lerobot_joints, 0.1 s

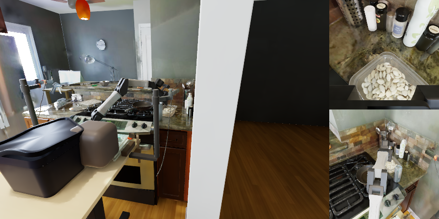R joints -44 139 131 -34 6 5, 438 -440 97, 45 -58 -68, -78 -62 1, 30. Camera -888 -706 493, 93 19 -31, 20 -98 0
{"j1.pos": -43.8, "j2.pos": 139.5, "j3.pos": 130.9, "j4.pos": -34.3, "j5.pos": 6.0, "j6.pos": 4.8, "grip.pos": 40}

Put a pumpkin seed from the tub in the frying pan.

{"j1.pos": -43.9, "j2.pos": 142.0, "j3.pos": 134.0, "j4.pos": -33.7, "j5.pos": 5.6, "j6.pos": 4.7, "grip.pos": 41}
